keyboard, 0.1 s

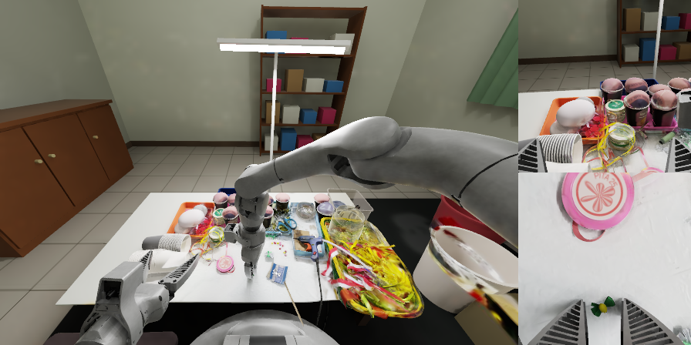R -21 654 391, 0 100 0, 33 0 94, 34. L -230 447 306, 2 36 93, 100 3 -3, 119. Base. Camera 673, 0 50 86, 100 -1 0

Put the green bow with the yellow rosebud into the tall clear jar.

R> x33
